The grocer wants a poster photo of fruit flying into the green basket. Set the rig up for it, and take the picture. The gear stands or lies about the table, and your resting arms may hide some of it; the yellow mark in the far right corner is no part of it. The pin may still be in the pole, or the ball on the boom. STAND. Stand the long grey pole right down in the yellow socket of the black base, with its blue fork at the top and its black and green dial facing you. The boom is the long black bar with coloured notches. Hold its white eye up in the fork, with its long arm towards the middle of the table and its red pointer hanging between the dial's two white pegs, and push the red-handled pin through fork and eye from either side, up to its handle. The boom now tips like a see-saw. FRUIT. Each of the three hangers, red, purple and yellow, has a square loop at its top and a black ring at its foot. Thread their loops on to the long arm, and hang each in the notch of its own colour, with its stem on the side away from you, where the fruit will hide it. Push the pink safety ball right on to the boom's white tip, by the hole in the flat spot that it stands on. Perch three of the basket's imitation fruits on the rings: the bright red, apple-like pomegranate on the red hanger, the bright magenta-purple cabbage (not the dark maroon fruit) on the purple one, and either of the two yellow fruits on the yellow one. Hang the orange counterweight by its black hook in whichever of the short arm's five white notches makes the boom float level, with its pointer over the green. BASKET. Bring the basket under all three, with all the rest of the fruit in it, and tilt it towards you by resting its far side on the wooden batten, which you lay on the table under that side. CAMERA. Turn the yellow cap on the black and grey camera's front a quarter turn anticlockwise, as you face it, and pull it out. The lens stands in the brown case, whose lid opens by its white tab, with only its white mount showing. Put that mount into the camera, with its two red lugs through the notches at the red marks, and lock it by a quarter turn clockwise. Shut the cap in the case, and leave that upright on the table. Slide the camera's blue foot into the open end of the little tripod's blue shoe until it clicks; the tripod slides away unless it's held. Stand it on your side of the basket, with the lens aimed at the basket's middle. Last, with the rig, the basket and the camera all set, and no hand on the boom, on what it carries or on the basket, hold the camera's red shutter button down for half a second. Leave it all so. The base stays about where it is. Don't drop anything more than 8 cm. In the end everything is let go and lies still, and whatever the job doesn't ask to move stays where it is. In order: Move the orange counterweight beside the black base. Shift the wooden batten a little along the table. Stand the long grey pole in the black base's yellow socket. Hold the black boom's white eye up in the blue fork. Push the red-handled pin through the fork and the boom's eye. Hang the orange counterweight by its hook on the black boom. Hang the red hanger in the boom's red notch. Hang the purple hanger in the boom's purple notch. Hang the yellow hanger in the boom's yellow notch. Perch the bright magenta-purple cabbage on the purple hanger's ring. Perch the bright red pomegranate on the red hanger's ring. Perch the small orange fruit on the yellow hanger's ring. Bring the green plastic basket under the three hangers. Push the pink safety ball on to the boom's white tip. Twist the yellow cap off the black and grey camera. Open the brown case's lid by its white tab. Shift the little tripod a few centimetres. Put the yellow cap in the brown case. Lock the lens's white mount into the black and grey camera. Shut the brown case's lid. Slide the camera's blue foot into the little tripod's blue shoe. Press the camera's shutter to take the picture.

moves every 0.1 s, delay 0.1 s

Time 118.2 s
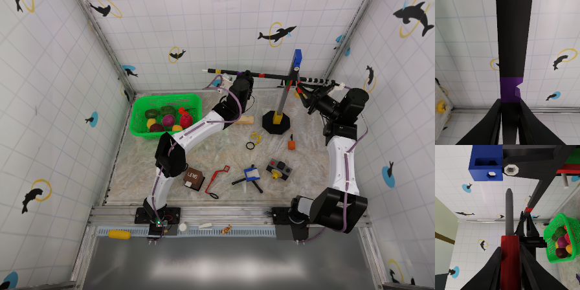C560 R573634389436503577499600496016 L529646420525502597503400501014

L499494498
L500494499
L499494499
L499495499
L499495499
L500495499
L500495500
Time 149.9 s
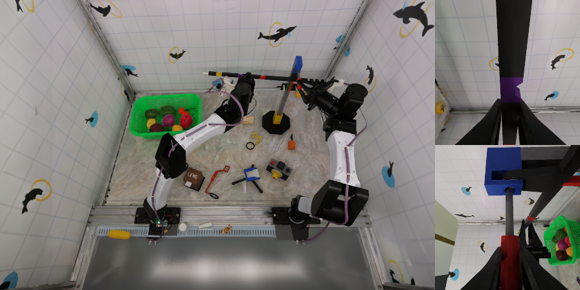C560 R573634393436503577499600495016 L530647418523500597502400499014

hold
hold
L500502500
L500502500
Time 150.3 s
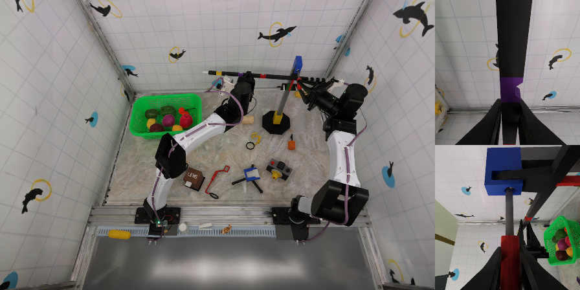C560 R573634393436503577499600495016 L530646418523499597501400498014

L500502500
L500503500
L500502500
hold
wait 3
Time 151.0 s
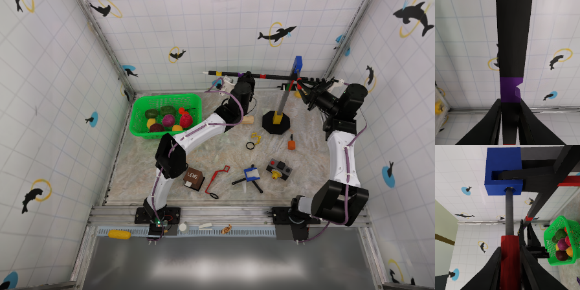C560 R573634393436503577499600495016 L530646418523499597501400499014

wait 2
L500501500
L500502500
R500500500 L500502500
R500500501
R500500502 L500502500
R501500503 L500502500
R501500504
R500500504 L500502500
R500499504 L500502500
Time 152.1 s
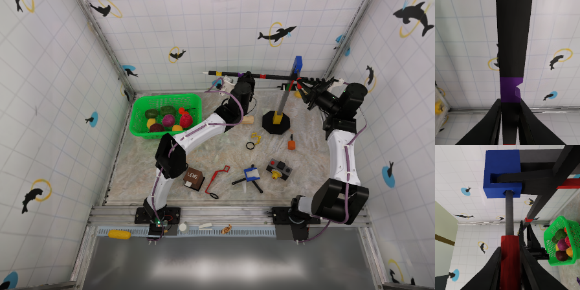C560 R574635394436503577499600495016 L530646418523499597501400499014

R500499504
R500499504 L500502500
R500499504
R500499503
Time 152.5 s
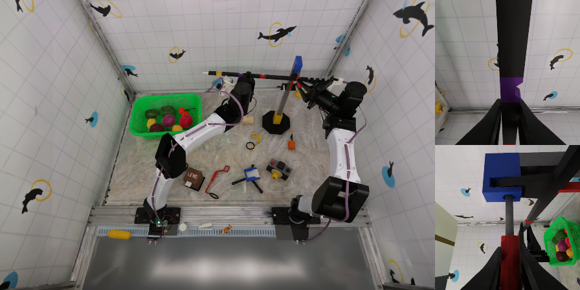C560 R574635396436503577499600495016 L530646418523499597501400499014

R500499503
hold
hold
hold
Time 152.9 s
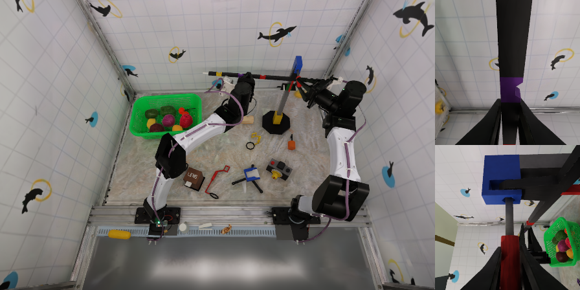C560 R574635396436503577499600495016 L530647418523500597501400499014

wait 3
R500499502
R501499503
R501500505
R501500506
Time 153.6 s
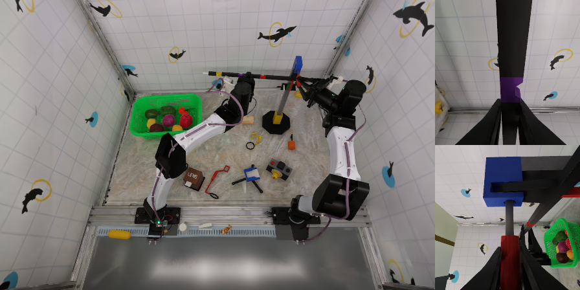C560 R574634397436503577499600495016 L530646418523499597501400499014

R500500506
R500500506
R500500505
R501500505
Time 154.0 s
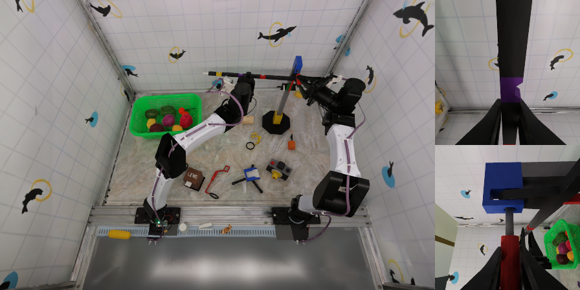C560 R574634399436503577499600495016 L530646418523499597501400499014

R501500506
R501500506
R501500506
R501500506
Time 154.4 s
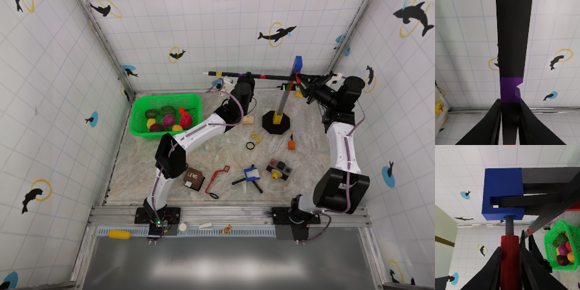C560 R574634401436503577499600495016 L530646418523499597501400499014

R501500506
R500500506
R501500506
R501500506
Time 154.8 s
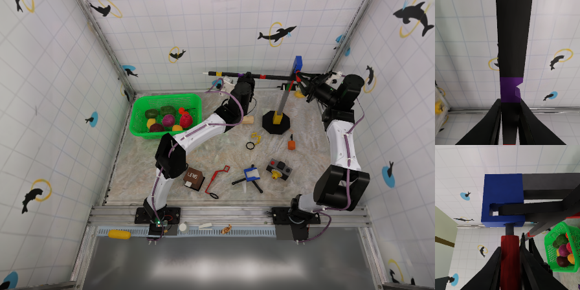C560 R574634403436503577499600495016 L530646418523499597501400499014

R501500506
R501500506
R501500505
R500500504
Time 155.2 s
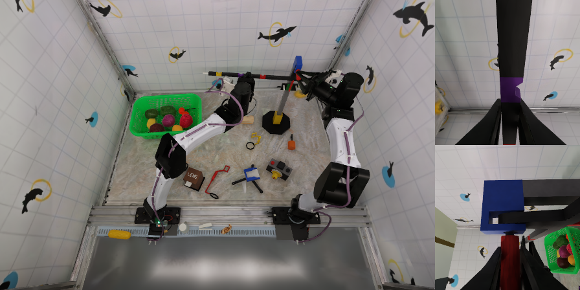C560 R575634405436503577499600495016 L530646418523499597501400499014

R500500502
hold
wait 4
R500500500500500500521
R500500500500500500521
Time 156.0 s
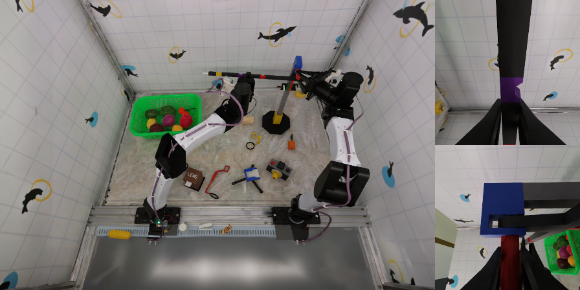C560 R575634406436503577499600495017 L530646418523499597501400499014

R500500500500500500518
R501502500
R501503501
R501503500
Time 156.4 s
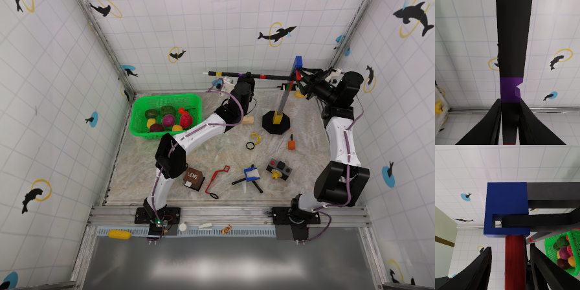C560 R575634406436502577499600496036 L530646418523499597501400499014

R501503501
R503503499
R504503498
R506503495
R508504493
R511504486
R515504480
R518506473498499498500 L500500500499500501490
R516503466499497496500
R513509462496496491500 L500497500500500502490
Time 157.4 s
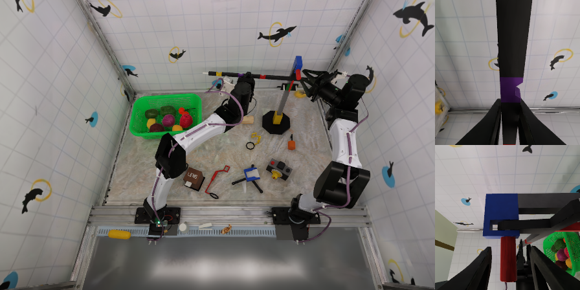C560 R581635404439503579500600496036 L530647418523500597501400499014

R511519461492494488500 L499495500500500503490
R507534465487493485500 L498491500500500505490
R503542467484493483500 L498488500500500507490
R497536473486493488500 L498489501500500506490
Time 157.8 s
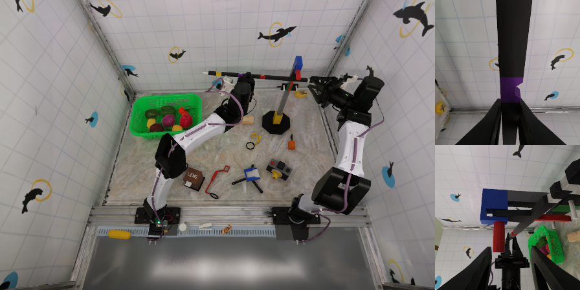C560 R587637396440515578515599493036 L529646418523500597503400499014

R494546477484493490500 L498490501501500506490
R495554480482494490500 L498490501501500506490
R497550483483496491500 L498490502501500506490
R497550484483495489500 L498489502500500507490
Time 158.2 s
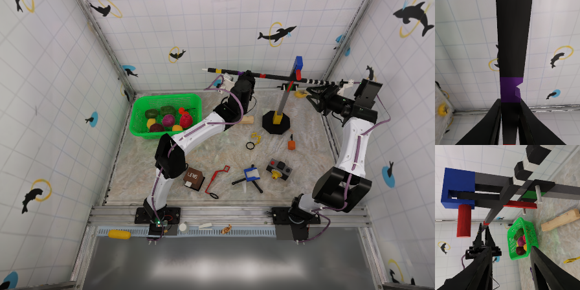C560 R586647392439532573530594484036 L529644418523501597507400499014

R498550484484495486500 L498489502500500508490
R496542486486495488500 L498491502500500507490
R495546486485494487500 L499493503500500506490
R496547486485493486500 L499494503500500505490
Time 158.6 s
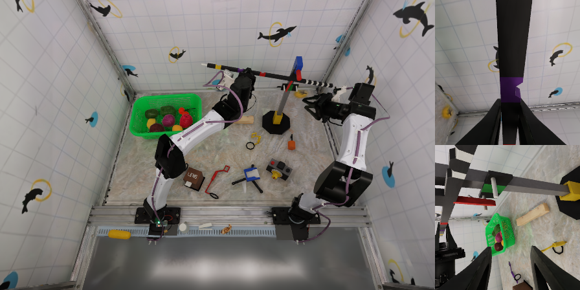C560 R587660390444549567544586475036 L529641417523502597514401499014

R497541487487494488500 L499495504501500504490
R499543487486493487500 L499496504501500504490
R499545487486492485500 L500498504500500503490
R498539487487493489500 L500497504
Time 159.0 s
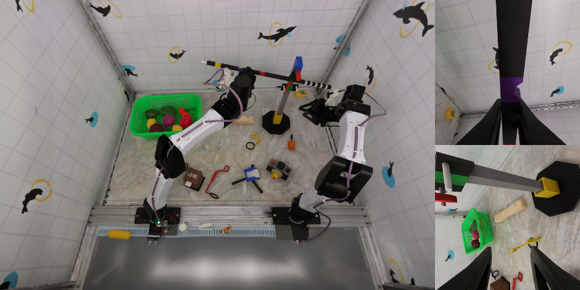C560 R587671390449563559559575470036 L528639417523502597517402498014

R499542487486492487500 L500498504
R501546486485492485500 L501500504
R499538486487493489500 L501501505
R500542484485493488500 L501501505
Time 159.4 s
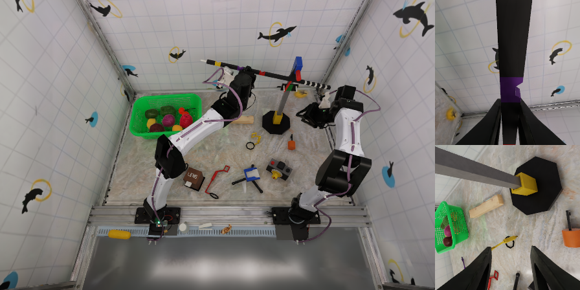C560 R588681391457575550573561470036 L528638417523503597519402498014

R501546482483492486500 L501502505
R501554480480491484500 L501501505
R501559478478490482500 L501501504
R503556474477491482500 L501501503
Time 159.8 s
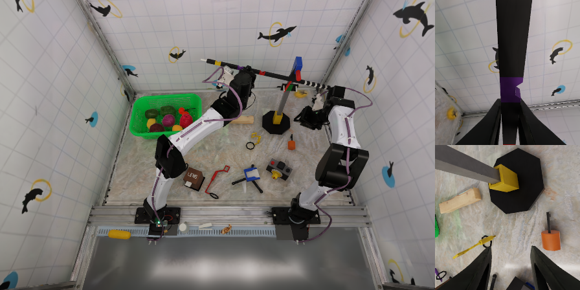C560 R589691392468586540585545472036 L528638417524503597519402499014

R503551472477492482500 L501502503
R502539473481494487500 L501502502
R502535472481495488500 L501502502
R502531471481496489500 L501502502
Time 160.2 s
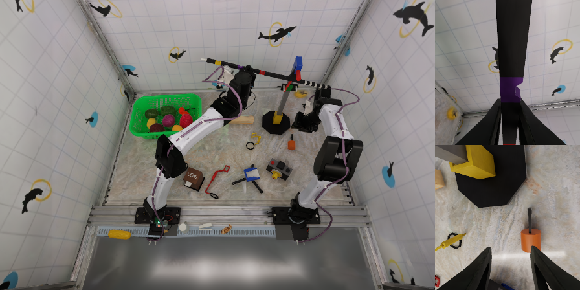C560 R590702391482595527594525476036 L528638418524503597519402499014

R501531471481496489500 L501502501
R500526471482497492500 L501502501
R500523470483497494500 L501502501
R500521470483498495500 L500502501
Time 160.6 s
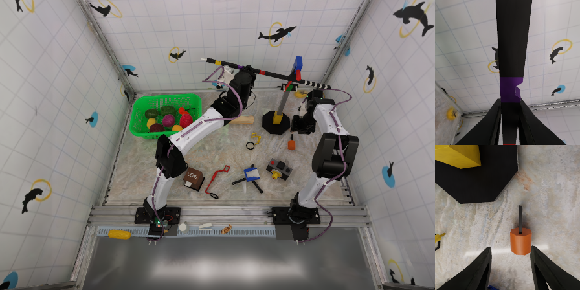C560 R590707390493598520597512479036 L528638418524503597519402498014

R499521469483498495500 L500502501
R498521469483498495500 L500502500
R498518470484499496500 L500502500
R498518470484499496500 L500502500
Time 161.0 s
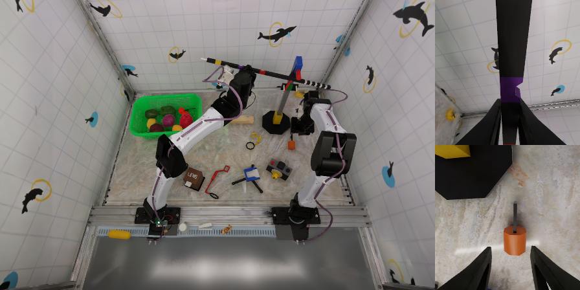C560 R591710389499599515598504481036 L528638418524502597519402498014

R499518469483499496500 L500502500
R498516469484500498500 L500502500
R498514470486500499500 L500502500
R498511472487501500500 L500502500
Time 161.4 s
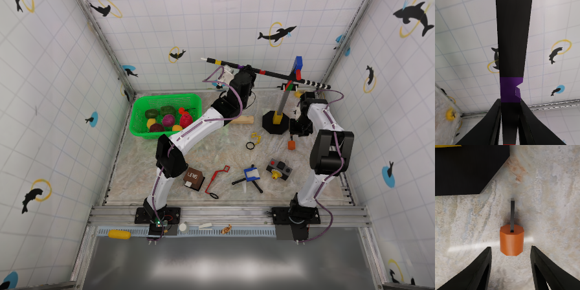C560 R591712388503599511598499483036 L528638418524502597519402498014

R497510472488501501500
R497510473488501501500 L500502500
R496510473488501501500
R497509475489501501500 L500502500
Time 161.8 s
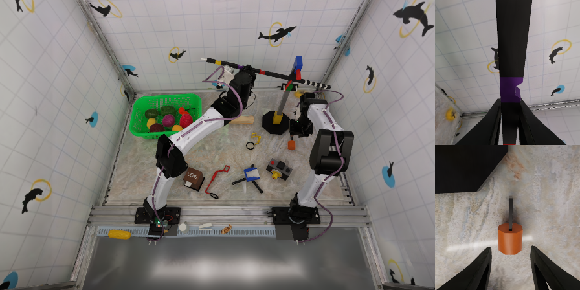C560 R591713387504599509598498483036 L528638418524502597519402498014

R497506480491501501500 L500502500
R498503487494501501500 L500502500
R499501493497501501500 L500502500
R500501497 L500502500
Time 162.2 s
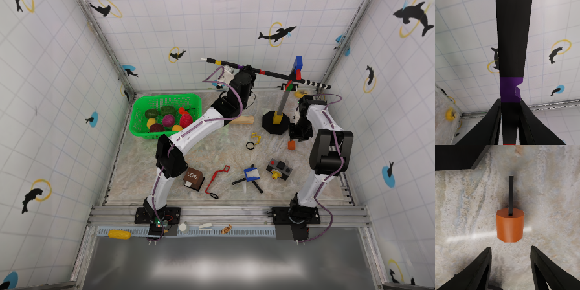C560 R590715382503600502599497483036 L528638418524502597519402498014

L500502500
L500502500
hold
hold
R500512501500501500524
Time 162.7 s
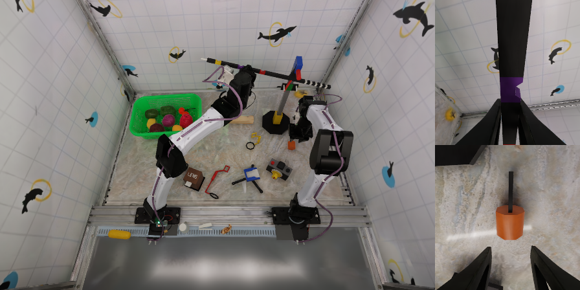C560 R590715382503600501598497483036 L528638418524502597519402497014

R500522501500502500524
R500525503501502500513
R501522509504501500500
R501516514506500500500
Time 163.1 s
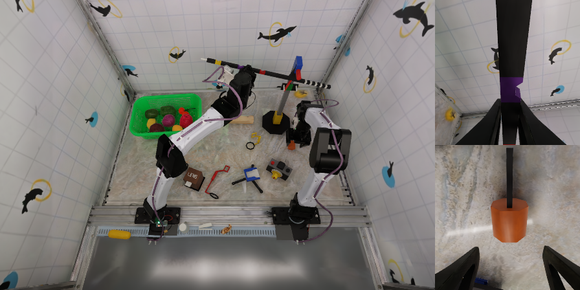C560 R590723378502600494598497481060 L528638418524502597519402498014

R501514515507500500500
R501512514506500500500
R501510513506500500500
R501508513506500500500
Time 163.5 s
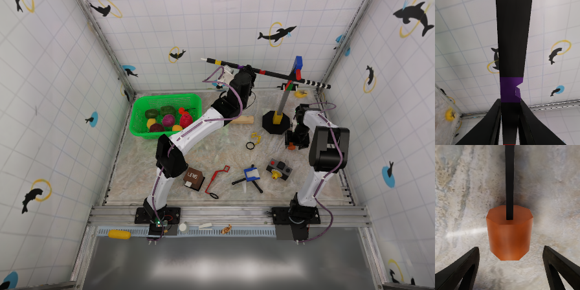C560 R590726378502600495598497481060 L528638418524502597519402498014

R501508513506500500500
R501508512505500500500
R501507512505500500500
R501505511505500500500
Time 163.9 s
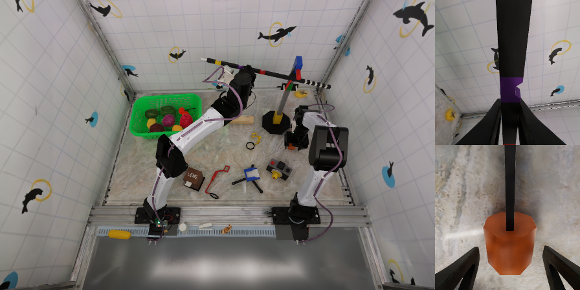C560 R590729379502600496598497481060 L528638418524502597519402498014

R501503511505500500500
R501501511505500500500
R501500511505500500500
R501500510505500500500
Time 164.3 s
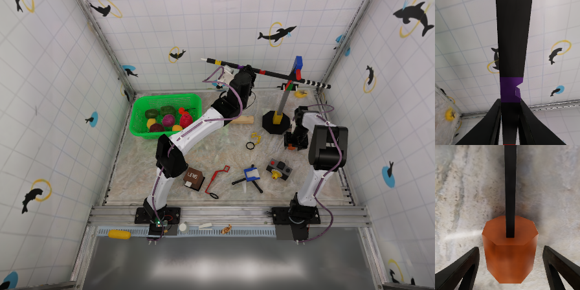C560 R590730379503600497598497481060 L528638418524502597519402498014

R501500509504500500500
R500500508504500500500
R500499506
R500499504
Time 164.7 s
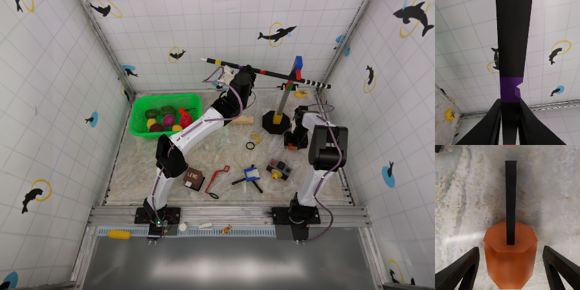C560 R590730381503600500598497481060 L528638418524502597519402498014

hold
hold
hold
R500499499500500500494
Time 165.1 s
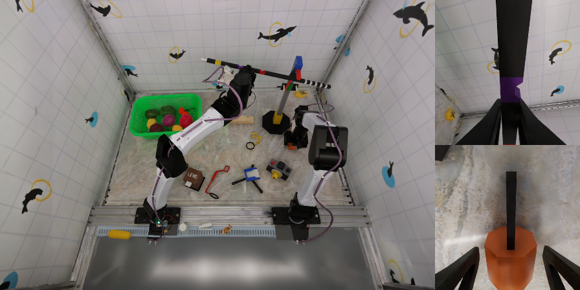C560 R590730382503600501598497481060 L528638418524502597519402498014

R500499499500500500494
R500499499500500500488
R500499500500500500488
R500499500500500500488
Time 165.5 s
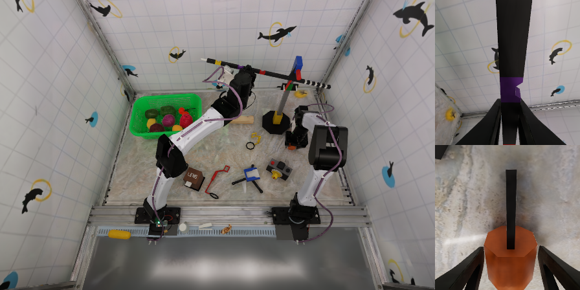C560 R590730381503600500598497481048 L528638418524502597519402498014

R500499500500500500488
R500499500500500500488
R500499500500500500488
R500499500500500500488
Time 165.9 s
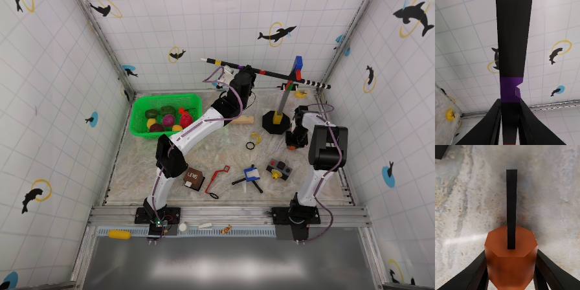C560 R590730381503600500598497481036 L528638418524502597519402498014

R500499500500500500494
R500499500500500500494
R500499500500500500494
R500499500500500500504
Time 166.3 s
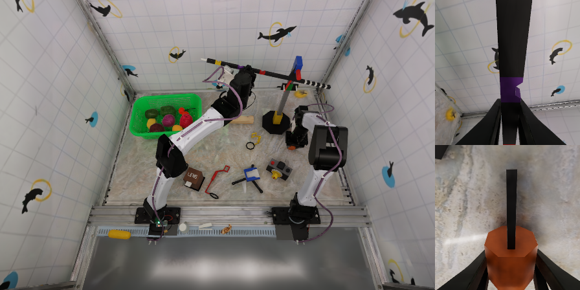C560 R590730381503600500598497481036 L528638418524502597519402498014

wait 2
R501487500
R501475500
R502464501504500499500
R504455505508500499500
R505450509516500498500
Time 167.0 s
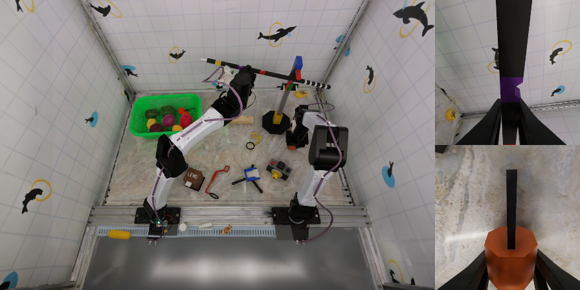C560 R590728380503600499598497481036 L528638418524503597519402498014

R506447512521500497500
R508448514526499496500
R509454515528499496500
R510458517530499496500
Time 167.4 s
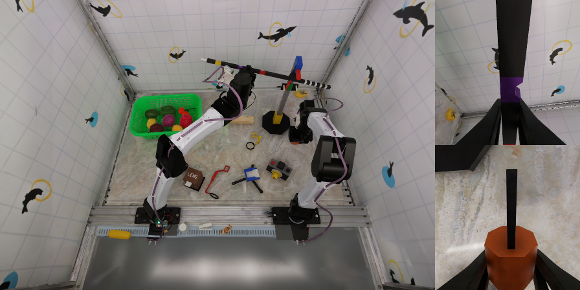C560 R591715380505599514598498480036 L528638418524503597519402498014

R511456524532498495500
R511452528535498494500
R511448531537498494500
R511446532538497494500
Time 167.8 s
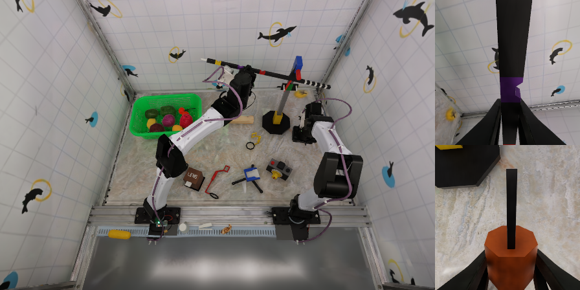C560 R593706380508592537598500479036 L528638418524503597519402498014

R511443533539497494500
R511440534540497493500
R510437535541497493500
R510432535542497492500
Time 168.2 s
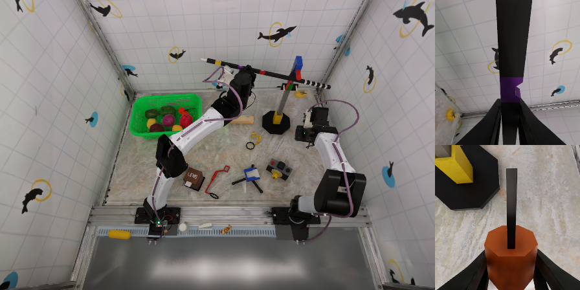C560 R595700382511583555598501479036 L528638418524503597519402498014

R510429535543497492500
R511425534544497492500
R508433530538497492500
R508429529539497492500
